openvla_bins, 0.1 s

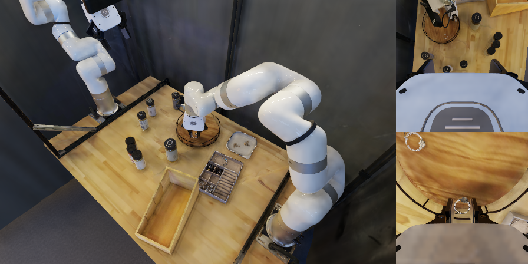R -17 13 1059, 0 64 77, 99 13 -10, 26. L -299 -334 810, 36 74 56, -56 66 -50, 89. Camera 895, 0 -64 -77

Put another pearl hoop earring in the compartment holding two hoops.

130 143 111 128 133 136 45 128 128 128 128 128 128 255
